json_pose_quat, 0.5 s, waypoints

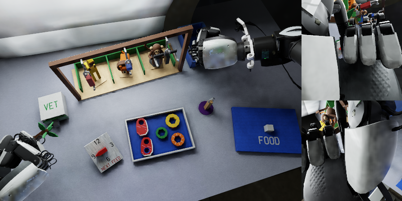R 604 -219 88, 71 6 -70, 9 -100 0, 35, tips 22 104 81, 26 46 88, 23 74 8, 41 72 -2, 58 70 -13. L 388 310 150, 80 20 -57, 20 -98 -5, 12, tips 34 -90 68, 36 -56 74, 15 -76 6, 30 -74 -6, 46 -72 -18. Camera 225 27 636, 36 -7 -93, -20 -98 0
{"right": {"position": [0.604, -0.219, 0.088], "rotation": [0.016, -0.922, -0.039, -0.384], "gripper": 0.035, "thumb": [0.022, 0.104, 0.081], "index": [0.026, 0.046, 0.088], "middle": [0.023, 0.074, 0.008], "ring": [0.041, 0.072, -0.002], "little": [0.058, 0.070, -0.013]}, "left": {"position": [0.388, 0.310, 0.150], "rotation": [0.069, -0.883, -0.080, -0.458], "gripper": 0.012, "thumb": [0.034, -0.090, 0.068], "index": [0.036, -0.056, 0.074], "middle": [0.015, -0.076, 0.006], "ring": [0.030, -0.074, -0.006], "little": [0.046, -0.072, -0.018]}}

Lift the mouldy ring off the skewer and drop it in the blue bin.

{"right": {"position": [0.608, -0.218, 0.082], "rotation": [0.017, -0.923, -0.040, -0.381], "gripper": 0.020}, "left": {"position": [0.387, 0.308, 0.150], "rotation": [0.067, -0.883, -0.080, -0.458], "gripper": 0.000, "thumb": [0.035, -0.091, 0.067], "index": [0.036, -0.055, 0.075]}}
